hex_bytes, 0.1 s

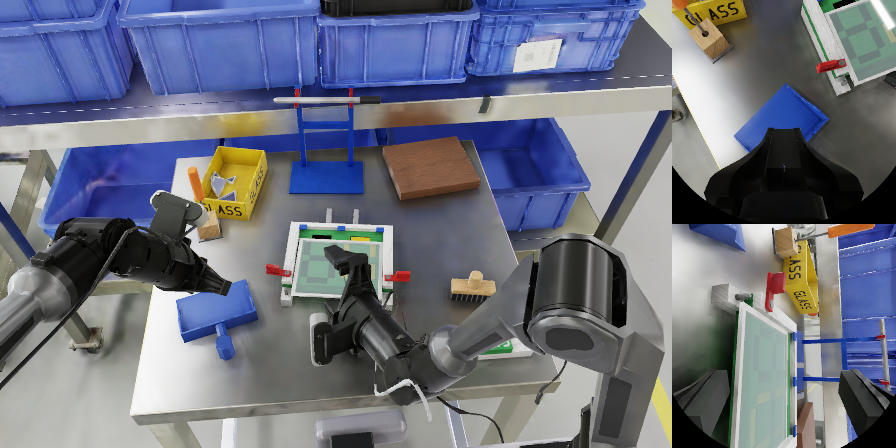R -18 676 492, -46 28 84, 1 -95 32, 85. L -203 628 464, 22 86 46, 90 0 -43, 0. Camera 736, -1 75 67, 100 2 0

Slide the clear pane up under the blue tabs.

7DC81B7B47CC7D5804000800800800800800800FFF
